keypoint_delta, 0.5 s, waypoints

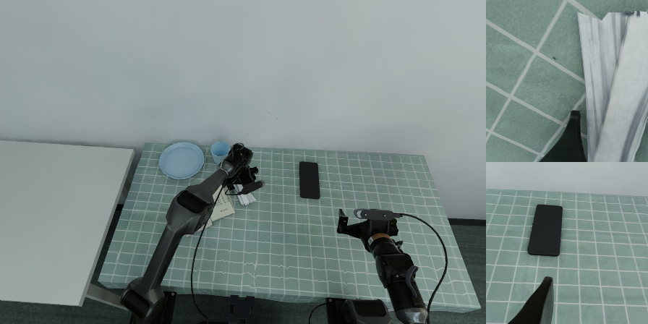R 357 735 316, 8 54 84, 100 -6 -6, 100. L 13 945 516, 0 100 -1, -89 -1 -46, 62. Camera 964, 2 83 56, 100 -3 0

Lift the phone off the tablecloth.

R479498658494539464495552461 L445415471532507487521490518
